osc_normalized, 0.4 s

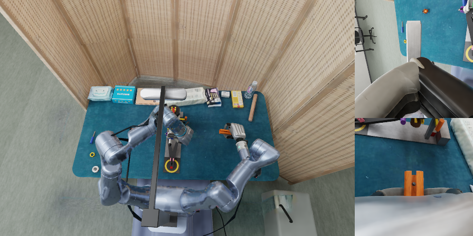R 415 -320 198, 21 62 -75, 97 -6 23, 26, tips -10 102 118, -23 121 145, -29 85 92, -45 83 82, -60 78 70. L 276 1 409, 9 73 -68, -5 -67 -74, 19, tips -3 95 110, 16 112 142, 19 65 66, 34 65 59, 50 71 53. Camera -83 -48 1322, 46 2 -89, 5 -100 0

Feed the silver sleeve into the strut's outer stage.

[-0.034, 0.186, 0.214, 0.030, -0.106, 0.187, 1.00, 0.000, 0.000, 0.000, 0.000, 0.000, 0.000, 0.000, 0.000, 0.000, 0.000, 0.000, 0.000, 0.000, 0.000, 0.000, -0.091, -0.048, -0.011, 0.010, -0.018, -0.219, 1.00, 0.000, 0.000, 0.000, 0.000, 0.000, 0.000, 0.000, 0.000, 0.000, 0.000, 0.000, 0.000, 0.000, 0.000, 0.000]
